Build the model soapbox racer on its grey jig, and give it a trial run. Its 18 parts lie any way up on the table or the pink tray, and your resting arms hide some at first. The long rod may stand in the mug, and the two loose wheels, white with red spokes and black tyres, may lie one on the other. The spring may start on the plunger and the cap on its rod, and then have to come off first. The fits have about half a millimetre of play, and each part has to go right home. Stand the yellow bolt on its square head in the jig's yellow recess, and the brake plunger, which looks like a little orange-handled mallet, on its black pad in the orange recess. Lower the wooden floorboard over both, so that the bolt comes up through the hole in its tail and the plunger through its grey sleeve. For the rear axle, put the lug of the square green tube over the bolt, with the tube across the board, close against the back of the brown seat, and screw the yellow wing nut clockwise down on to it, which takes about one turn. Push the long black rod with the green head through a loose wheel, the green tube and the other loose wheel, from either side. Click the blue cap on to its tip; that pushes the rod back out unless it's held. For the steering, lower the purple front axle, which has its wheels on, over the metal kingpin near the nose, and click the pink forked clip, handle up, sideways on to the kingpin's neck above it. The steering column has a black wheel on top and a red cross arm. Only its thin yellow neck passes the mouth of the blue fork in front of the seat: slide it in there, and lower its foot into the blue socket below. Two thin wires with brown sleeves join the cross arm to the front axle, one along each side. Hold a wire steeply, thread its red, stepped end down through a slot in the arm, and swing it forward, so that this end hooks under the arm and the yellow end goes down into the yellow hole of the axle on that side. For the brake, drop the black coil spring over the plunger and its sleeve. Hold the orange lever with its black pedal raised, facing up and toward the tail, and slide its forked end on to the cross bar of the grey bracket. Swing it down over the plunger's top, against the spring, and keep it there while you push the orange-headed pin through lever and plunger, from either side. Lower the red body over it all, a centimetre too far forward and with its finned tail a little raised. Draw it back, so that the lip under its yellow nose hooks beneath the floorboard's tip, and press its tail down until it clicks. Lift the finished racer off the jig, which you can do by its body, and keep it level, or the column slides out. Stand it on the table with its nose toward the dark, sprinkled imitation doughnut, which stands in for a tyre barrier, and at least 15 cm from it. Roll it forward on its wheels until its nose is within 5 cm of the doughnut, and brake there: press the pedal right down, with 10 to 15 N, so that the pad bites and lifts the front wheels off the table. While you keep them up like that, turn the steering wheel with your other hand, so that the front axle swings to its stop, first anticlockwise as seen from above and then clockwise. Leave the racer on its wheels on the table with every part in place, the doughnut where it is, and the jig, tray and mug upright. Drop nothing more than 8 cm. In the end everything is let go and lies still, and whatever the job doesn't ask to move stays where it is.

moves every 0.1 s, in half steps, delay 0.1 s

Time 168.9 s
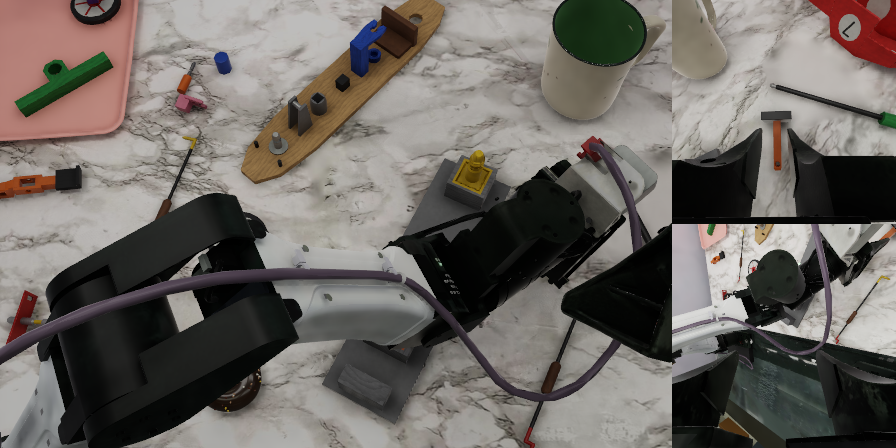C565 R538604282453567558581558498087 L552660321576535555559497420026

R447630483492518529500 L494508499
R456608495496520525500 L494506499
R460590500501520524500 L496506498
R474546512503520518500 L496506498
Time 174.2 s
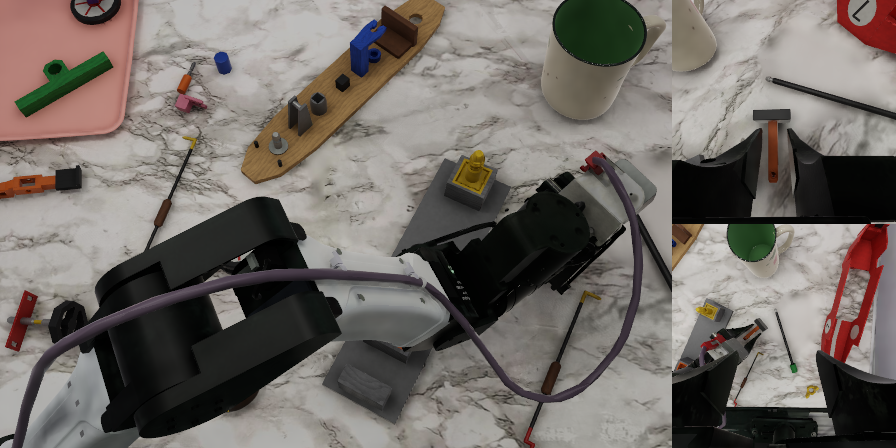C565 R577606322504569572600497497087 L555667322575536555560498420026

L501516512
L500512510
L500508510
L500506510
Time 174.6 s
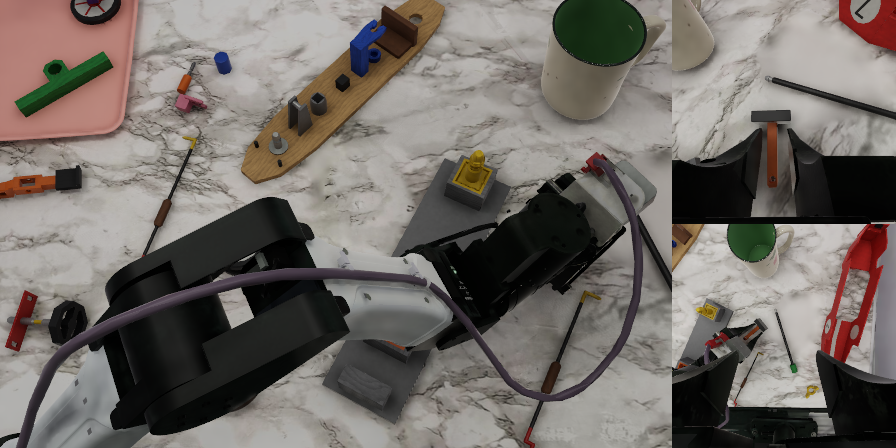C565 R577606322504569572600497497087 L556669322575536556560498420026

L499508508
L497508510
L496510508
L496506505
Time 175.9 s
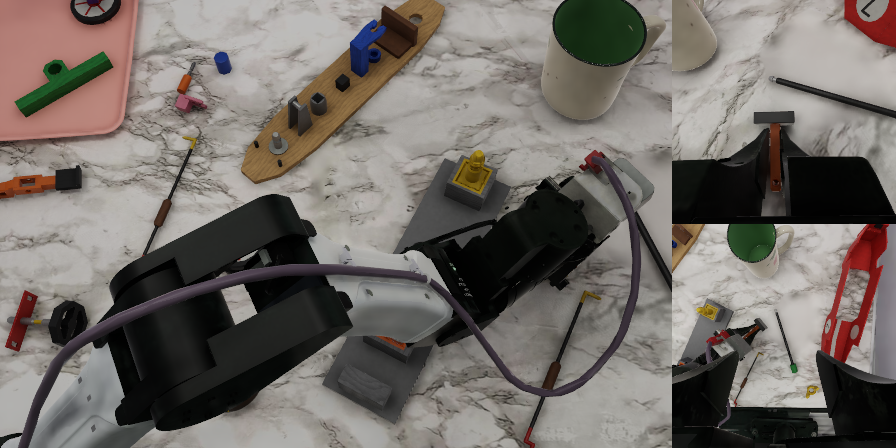C565 R577606322504569572600497496087 L555670324575536556560499420010

L500500500500500500491
L500500500500500500491
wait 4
L500494500
L500486500
L498470497
L496454495
L486434488
L475412484
L454394472499498498491
L435388464496496498491
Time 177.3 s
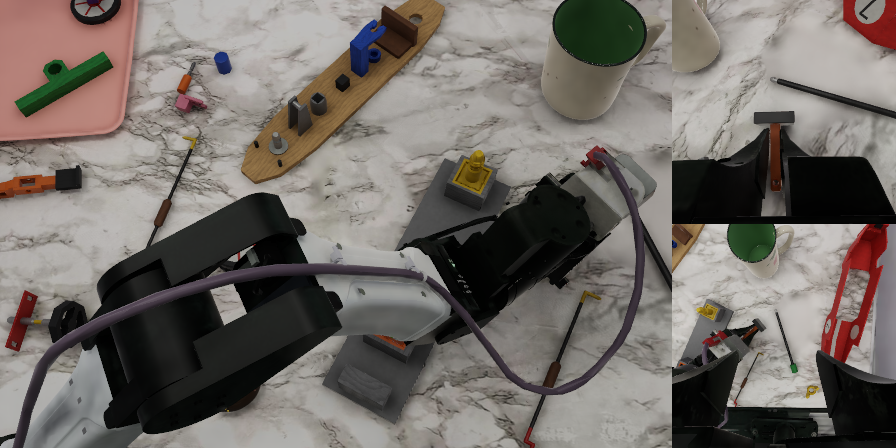C565 R577606322504569572600497496087 L554666323574536556560499420010

L422406456483486498491
L418426454472476499491
L425458457450460500491
L426484458434448502491
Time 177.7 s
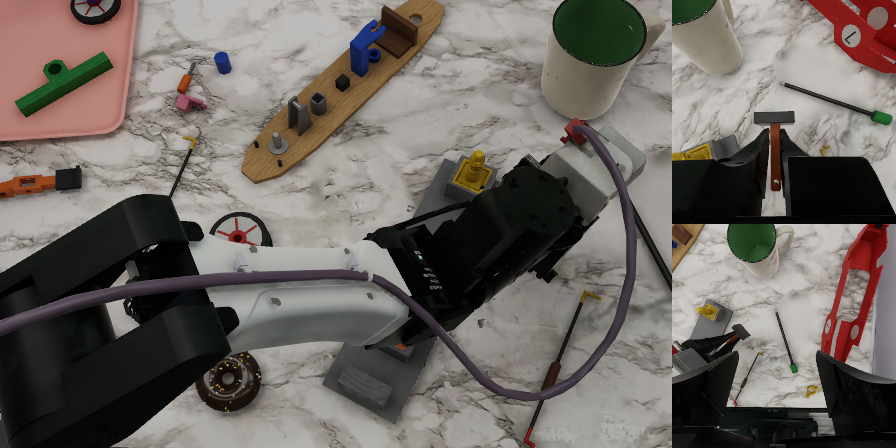C565 R577606322504569572600497496087 L546650319573537558564494424010

L426506465420436503491
L428508471414428502491
L428498471412424499491
L424496469410420500491
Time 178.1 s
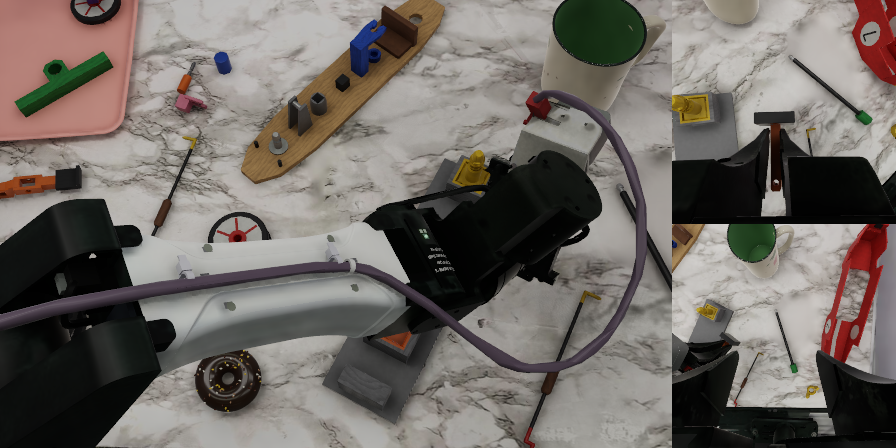C565 R577606322504569572600497496087 L542649313558557559581472448010

L419502466408420502491
L416510466405420504491
L415522457402420506491
L417534450399422509491
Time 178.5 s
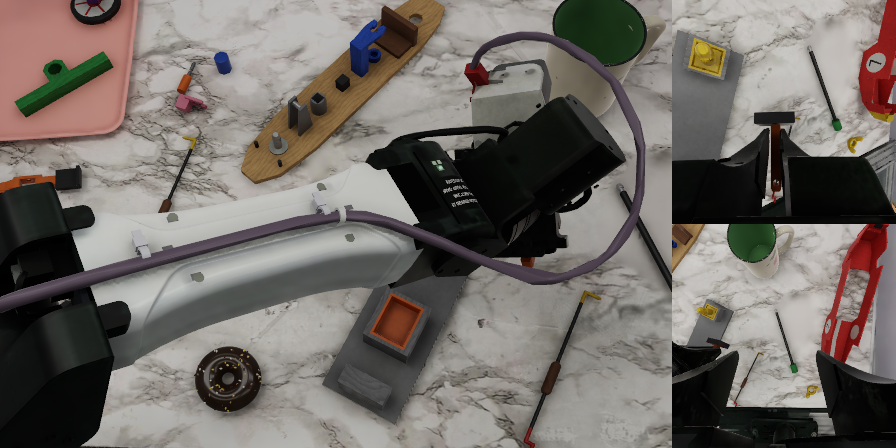C565 R577606322504569572600497496087 L539641311542575551589455492010

L418540442396424511491
L420538438396424511491
L422526436394424510491
L425518434396424508491
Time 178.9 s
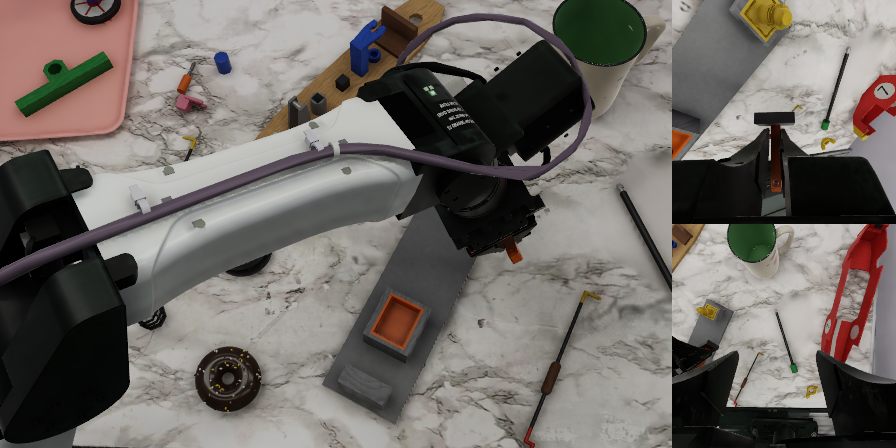C565 R577606322504569572600497496087 L534641310530592527583461541010

L428510431398426507491
L431506429399428506491
L425504424408438507491
L412508416416446508491
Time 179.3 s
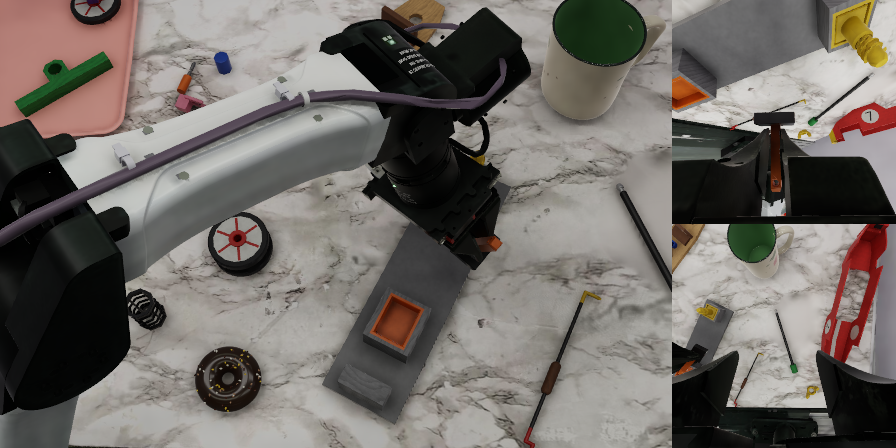C565 R577606322504569572600497496087 L528640310528596499562483577010

L401506409433460511491
L401484412452472506491
L422474426468482501491
L437482440479490498491
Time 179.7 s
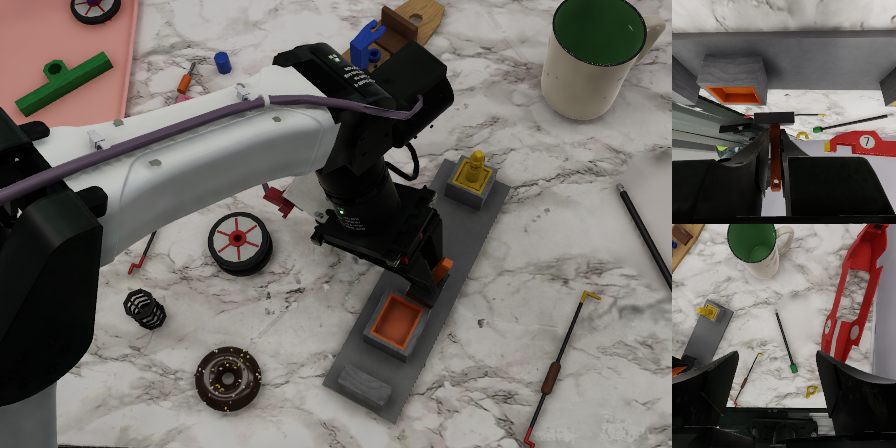C565 R577606322504569572600497496087 L517645304527594479546507588010

L458504454483492500491
L468520461484494502491
L476518468485496504491
L480510470487496502491
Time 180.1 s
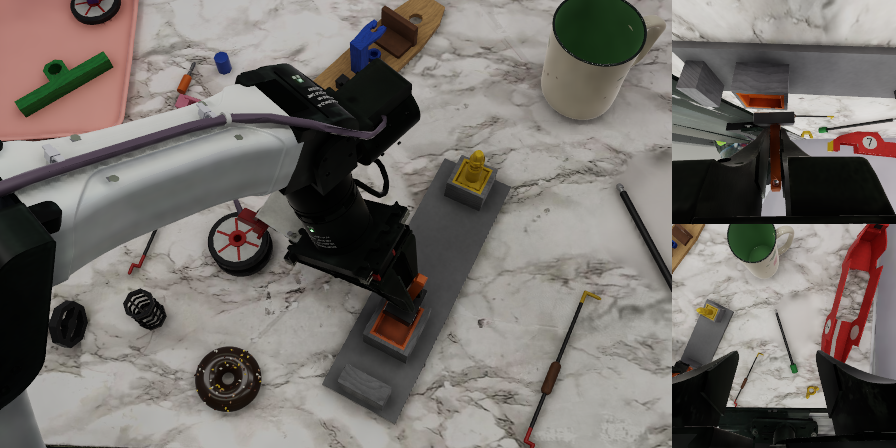C565 R577606322504569572600497496087 L512646301528593477545508589010

L480502470485496504491
L477502470484496505491
L476498468482496506491
L475498466482496506491
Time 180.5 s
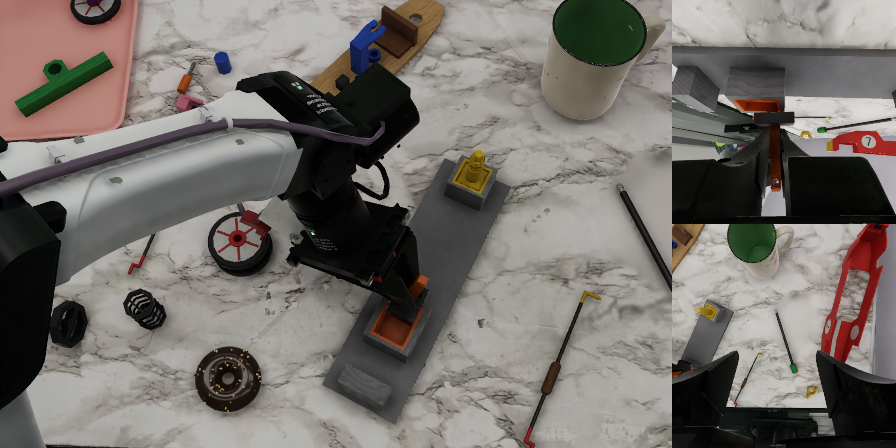C565 R577606322504569572600497496087 L513647302530593479545506589010

L475498466482496506491
L475498466483496508491
L477496470485496506491
L482492476489496506491
